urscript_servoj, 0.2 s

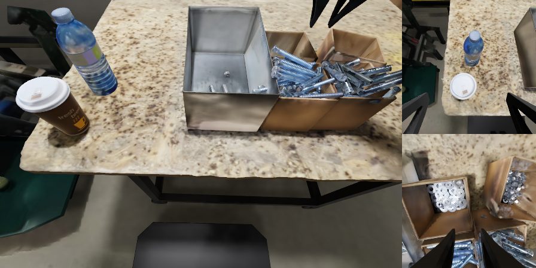R joints -111 34 111 -93 -113 -62 74, 615 -223 170, 10 -11 -99, -14 -99 9, 33. L joints 114 -74 -83 147 83 73 -86, 421 302 273, 65 0 -76, 1 -100 0, 99. Torso joints 100. Base. Camera 219 24 358, 52 -1 -85, 2 -100 2
servoj([-1.9393, 0.5965, 1.9379, -1.6190, -1.9746, -1.0840, 1.2872]) # right
rq_move(171) # right
servoj([1.9930, -1.2989, -1.4550, 2.5672, 1.4533, 1.2694, -1.5052]) # left
rq_move(2) # left
set_torso([0.100])
set_base([0.000, 0.000, 0.0000])

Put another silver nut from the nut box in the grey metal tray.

servoj([-1.9449, 0.6315, 1.9504, -1.6215, -1.9687, -1.0868, 1.2878]) # right
rq_move(168) # right
set_base([0.000, 0.000, -0.0016])
